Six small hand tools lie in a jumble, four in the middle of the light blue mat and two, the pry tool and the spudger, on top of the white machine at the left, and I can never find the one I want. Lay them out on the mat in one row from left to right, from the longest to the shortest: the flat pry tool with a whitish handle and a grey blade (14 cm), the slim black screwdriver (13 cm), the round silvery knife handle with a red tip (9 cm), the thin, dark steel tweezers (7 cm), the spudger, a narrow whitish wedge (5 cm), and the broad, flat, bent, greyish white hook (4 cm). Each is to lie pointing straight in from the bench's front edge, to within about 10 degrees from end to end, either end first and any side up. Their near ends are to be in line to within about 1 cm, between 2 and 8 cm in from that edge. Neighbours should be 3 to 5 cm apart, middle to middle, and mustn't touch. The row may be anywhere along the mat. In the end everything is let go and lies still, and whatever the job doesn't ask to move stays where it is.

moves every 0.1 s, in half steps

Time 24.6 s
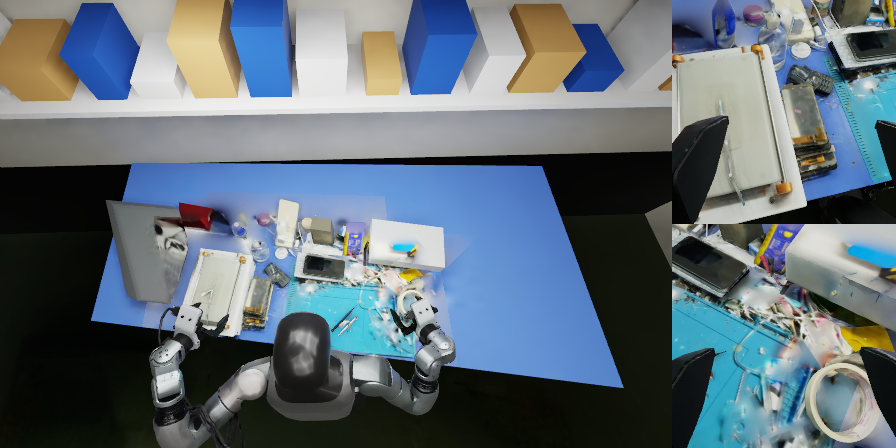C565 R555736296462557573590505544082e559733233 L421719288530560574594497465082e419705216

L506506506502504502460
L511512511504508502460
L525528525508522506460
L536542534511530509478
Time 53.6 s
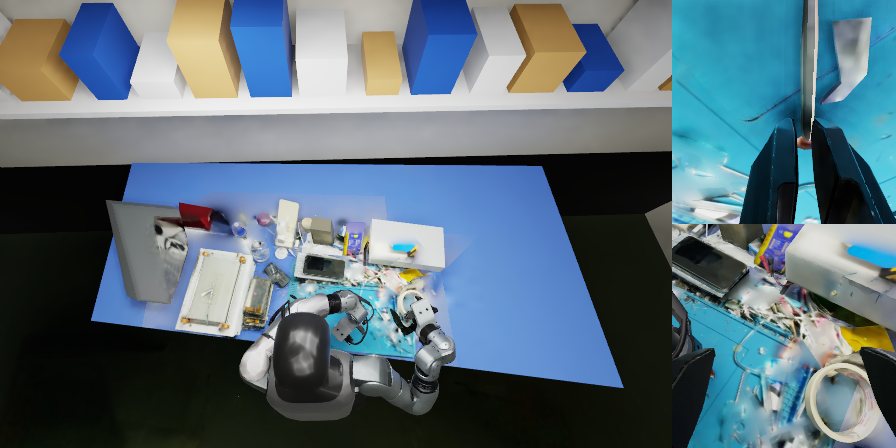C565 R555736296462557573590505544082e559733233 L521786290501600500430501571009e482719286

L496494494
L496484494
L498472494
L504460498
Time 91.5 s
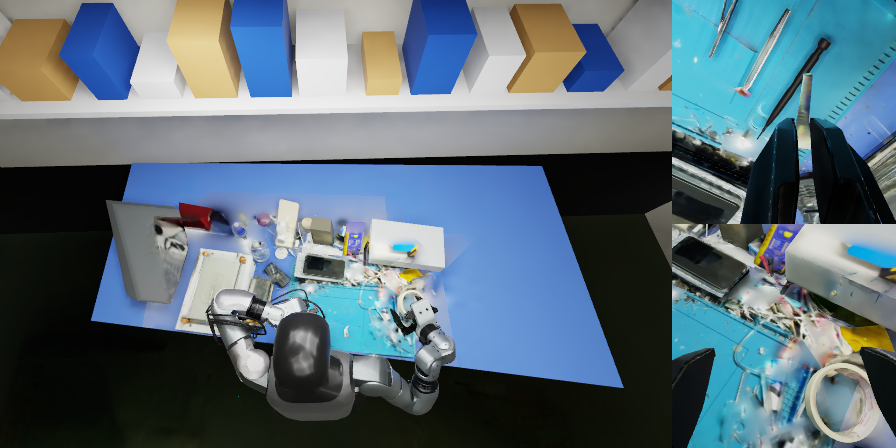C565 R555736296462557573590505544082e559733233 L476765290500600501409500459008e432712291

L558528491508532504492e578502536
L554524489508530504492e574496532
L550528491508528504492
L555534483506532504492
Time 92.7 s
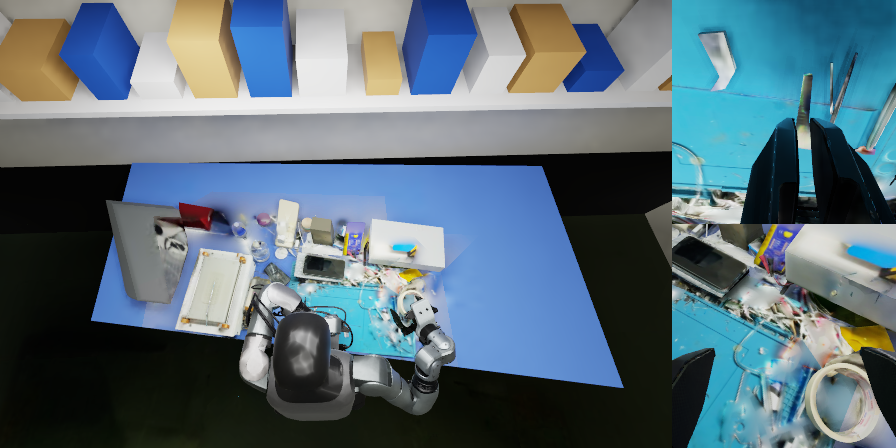C565 R555736296462557573590505544082e559733233 L501777285500599513400500503008e462715296

L522520491502514500492
L518514491502512500492
L512514491502508500492
L508516492500506498492
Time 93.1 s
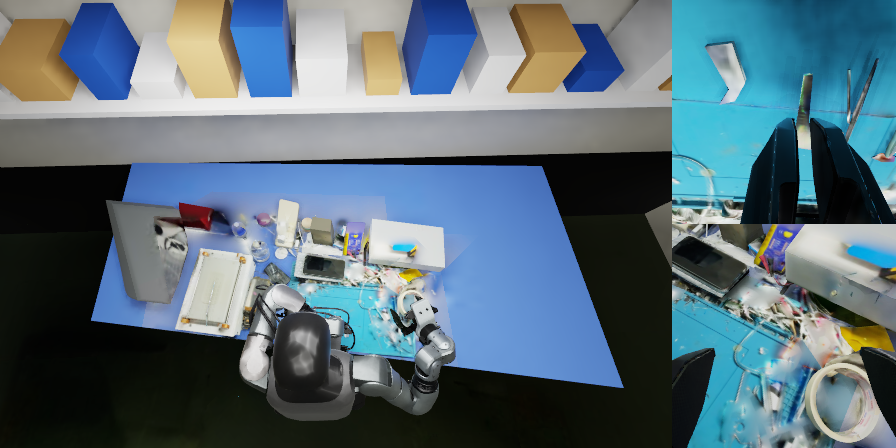C565 R555736296462557573590505544082e559733233 L503780285500599514400499507008e464717295

L506518494
L506518494500506498492
L506514492500506500492
L506508492500506500492
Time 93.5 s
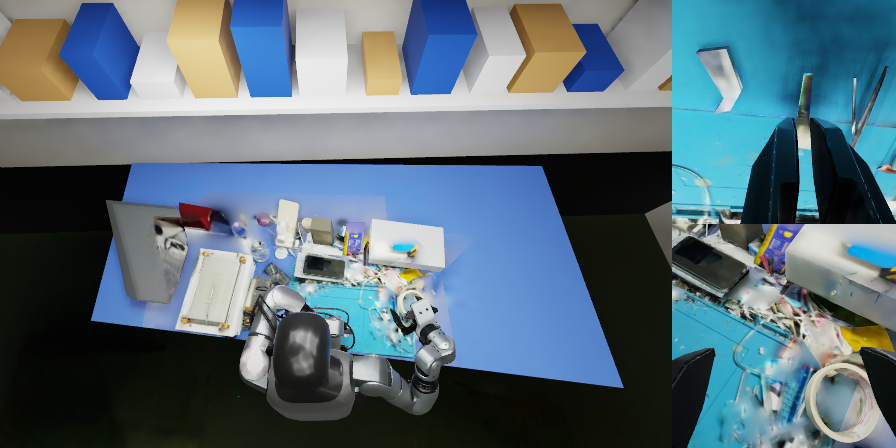C565 R555736296462557573590505544082e559733233 L503783285500599514400499507008e464718295

L506504492
L506502492
L506502492
L506502492
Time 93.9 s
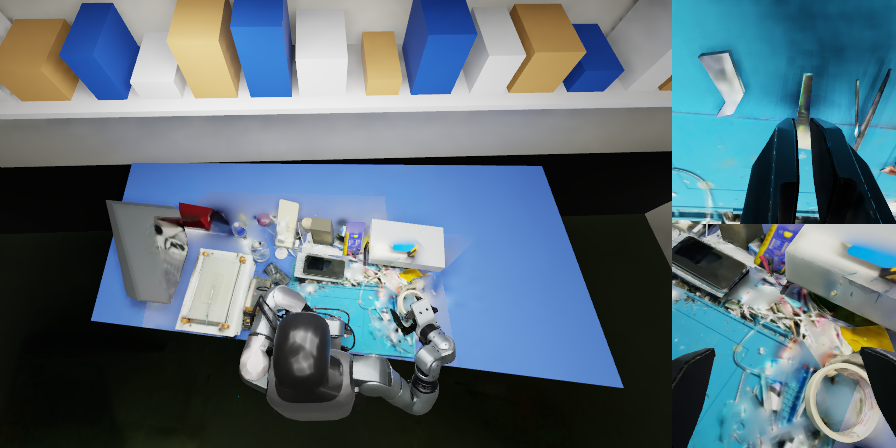C565 R555736296462557573590505544082e559733233 L504783285501599514400499508008e465718295

L504500492
L502500496
L502500496
hold
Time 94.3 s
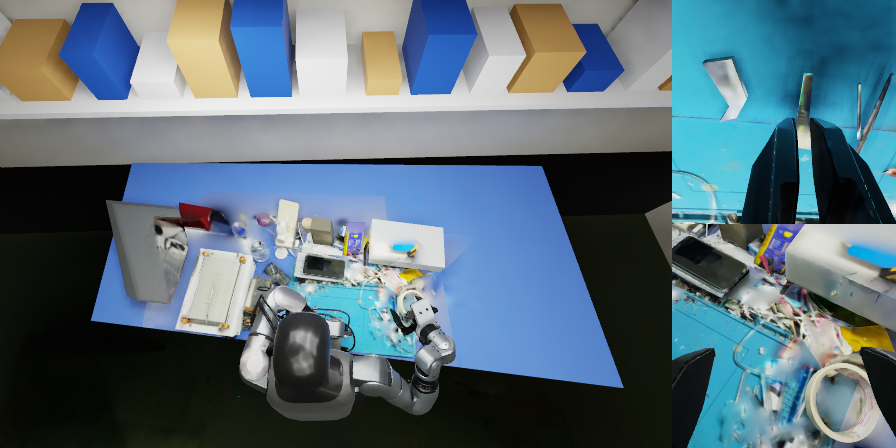C565 R555736296462557573590505544082e559733233 L504783284501599514400500509008e465719295

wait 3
L502502500500504500492
L504504502500508500492
L504506504500510500492
L504504506502508500492
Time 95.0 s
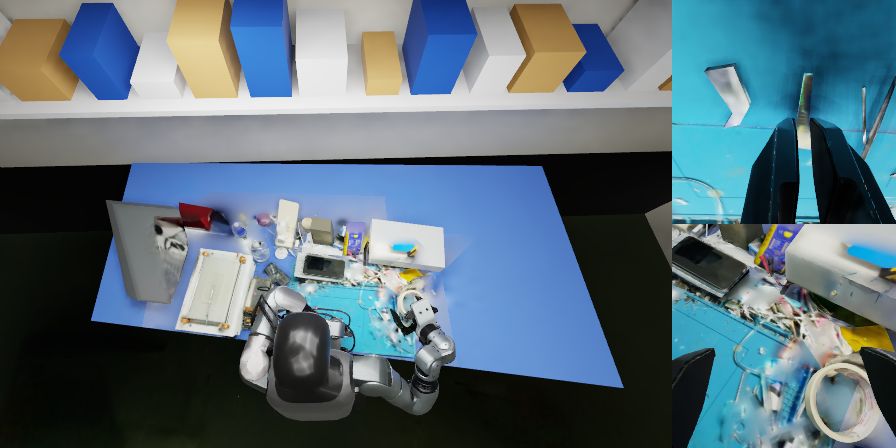C565 R555736296462557573590505544082e559733233 L505784284502599514401500513008e465719295

L502504506
L500506506
L500508506
L500508504
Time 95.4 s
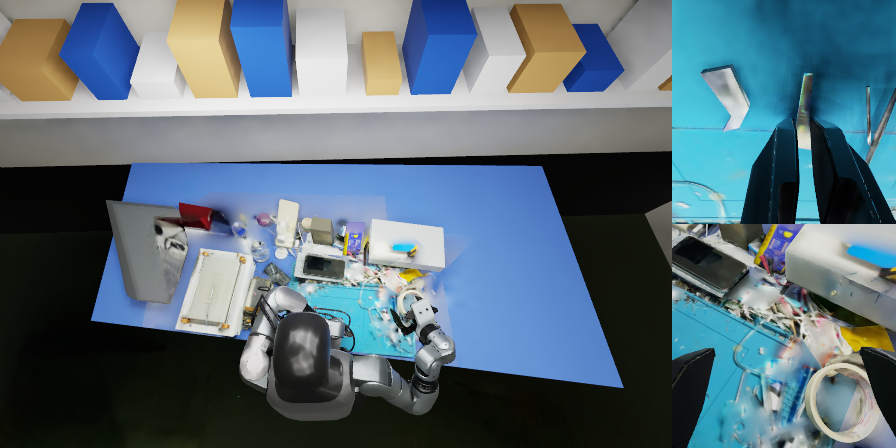C565 R555736296462557573590505544082e559733233 L505785285502599514401500515008e466719294

L500506502
L500504502
L500502502500500500515
L500502502500500500515
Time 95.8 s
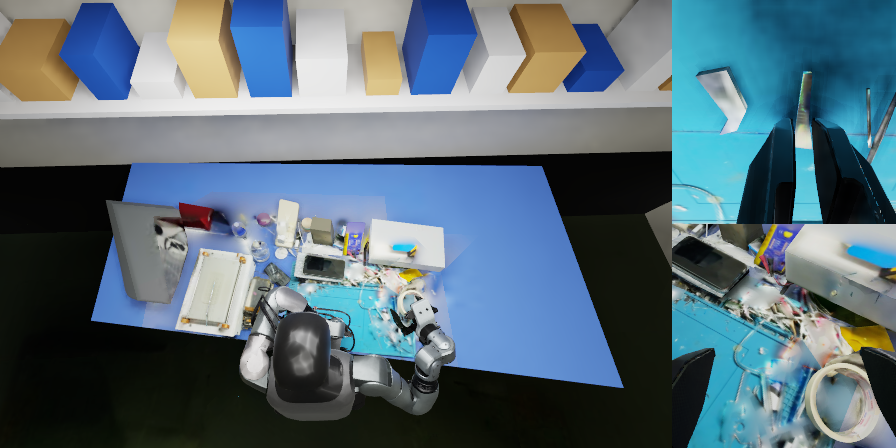C565 R555736296462557573590505544082e559733233 L504786285501599515401499515010e466719294

L502502500500500498512
hold
hold
hold
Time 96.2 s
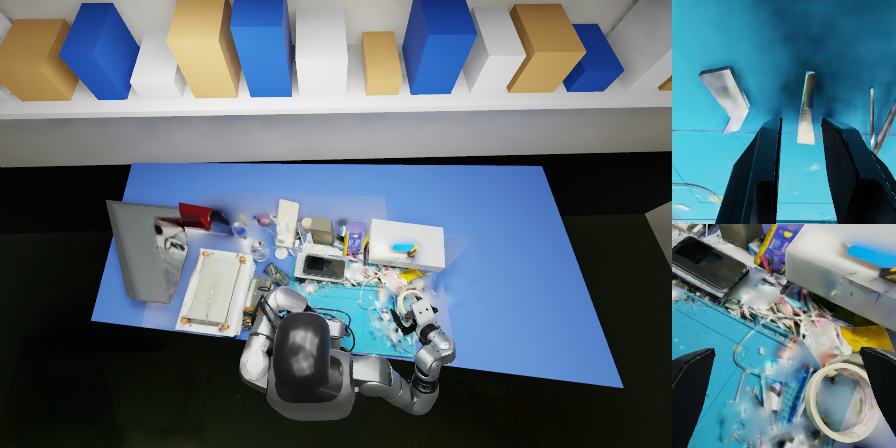C565 R555736296462557573590505544082e559733233 L505786285502599515401500515021e466719294

hold
L500490500
L500476500
L498464498
L500456502
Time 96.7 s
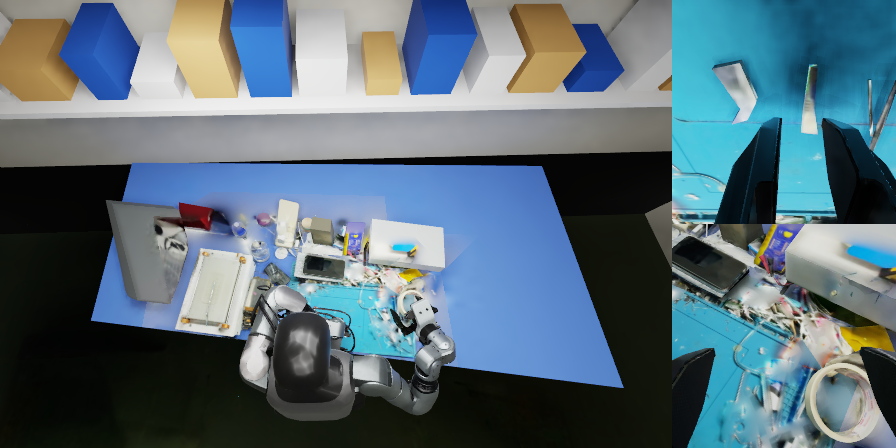C565 R555736296462557573590505544082e559733233 L505782284504599515401501517022e465717295

L478454503
L460452506
L438454509
L432458506
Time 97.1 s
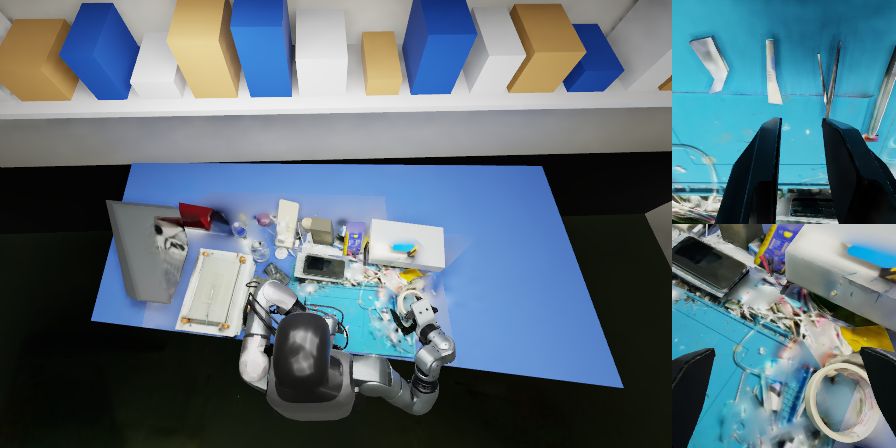C565 R555736296462557573590505544082e559733233 L498775286503599515401501515022e458712297

L426460506500500500500
L452474501
L450476503
L442472507504500500500
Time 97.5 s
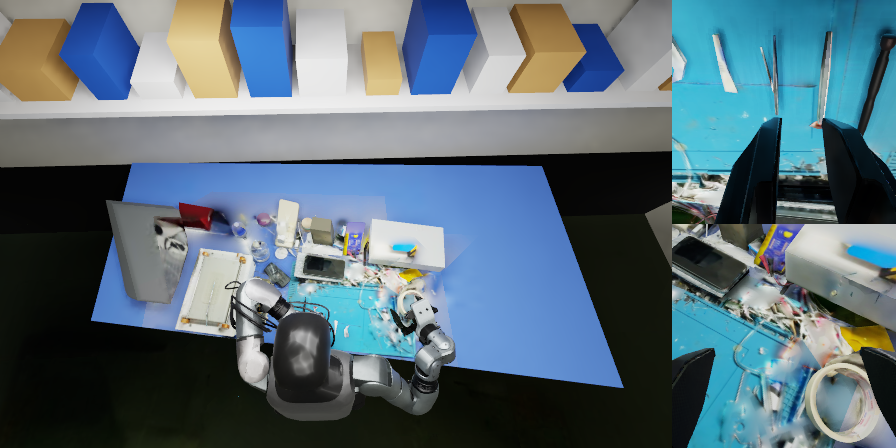C565 R555736296462557573590505544082e559733233 L487770287503599514401501514022e447707297

L425464512
L452476503e439482479
L450476503e436482469
L444472505
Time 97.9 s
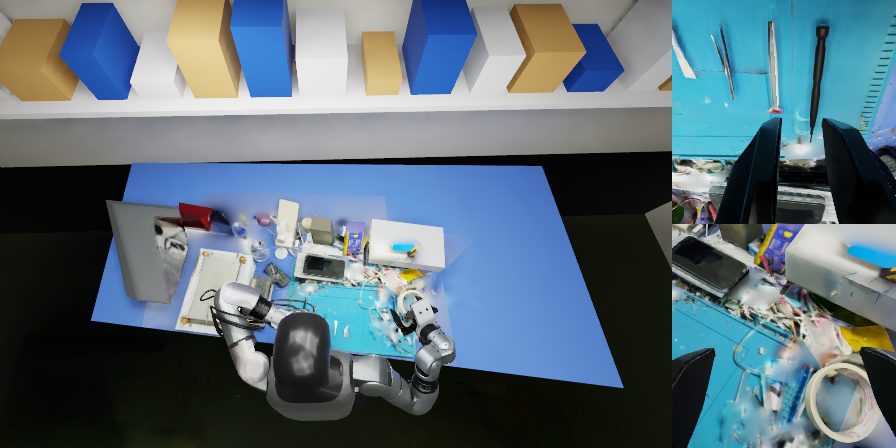C565 R555736296462557573590505544082e559733233 L477766289503599515401501512022e434702292

L425462512
L452476501
L450480499498504502500
L444478499
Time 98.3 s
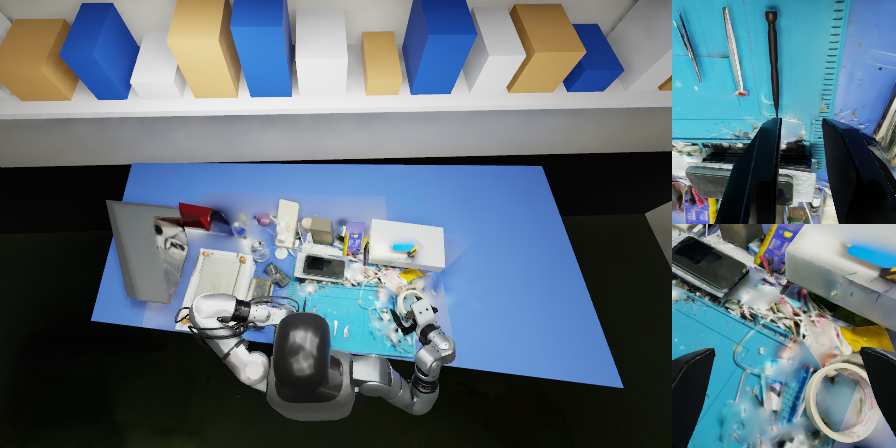C565 R555736296462557573590505544082e559733233 L467761291504598517401502513022e423696282

L422468506
L450480499e459500438
L448482499498502502500e467506440
L444476503
